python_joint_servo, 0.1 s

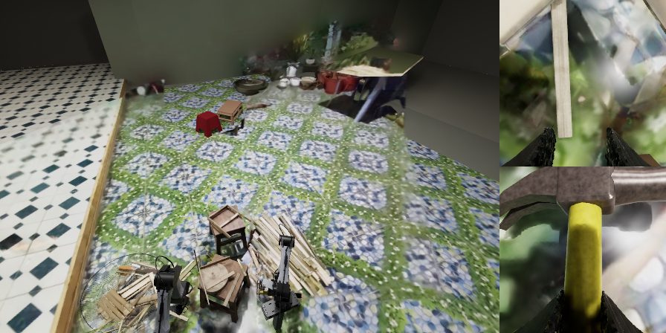R joints -31 157 32 34 -26 -91, 176 -335 63, 20 38 -91, 87 -50 -2, 22. L joints -24 135 37 19 -18 -70, 275 239 129, 29 19 -94, 73 -68 9, 35. Camera -474 53 1710, 74 -28 -61, -36 -93 0
right.servo_j([-0.545, 2.749, 0.559, 0.599, -0.454, -1.590])
right.gripper.move(0.022)
left.servo_j([-0.422, 2.356, 0.650, 0.338, -0.316, -1.229])
left.gripper.move(0.035)

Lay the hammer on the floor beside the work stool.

right.servo_j([-0.259, 2.813, 0.573, 0.641, -0.519, -1.562])
right.gripper.move(0.000)
left.gripper.move(0.036)
